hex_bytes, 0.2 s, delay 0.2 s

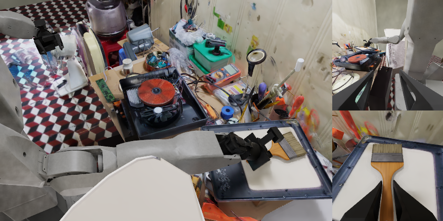R 340 721 455, 75 59 29, 31 6 -95, 26. L -483 609 902, 55 -6 -83, -83 0 -55, 62. Camera 835, 0 74 67, 100 0 0

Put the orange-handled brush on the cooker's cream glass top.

7D782580480080080081F8008008008008008004F5
